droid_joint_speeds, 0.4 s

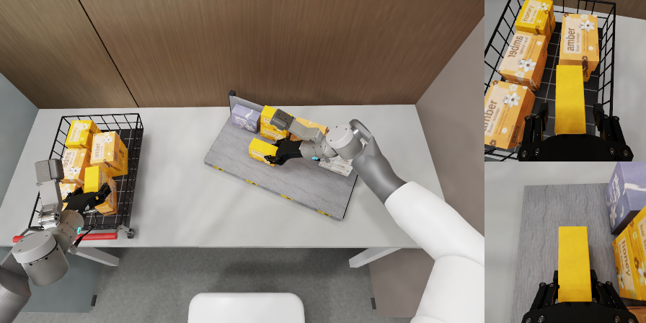R joints 76 36 -89 -66 55 25 38, 580 -84 74, 31 64 -71, 90 -43 0, 34. L joints 55 75 -49 -134 -109 28 50, 419 382 182, 76 15 -64, 19 -98 0, 59. Camera 139 -25 879, 45 3 -89, 0 -100 -3

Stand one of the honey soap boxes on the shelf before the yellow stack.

[0.00, -0.02, -0.01, 0.04, -0.01, -0.03, 0.02, 0.32, 0.01, 0.01, 0.03, 0.00, 0.05, -0.04, -0.02, 0.97]
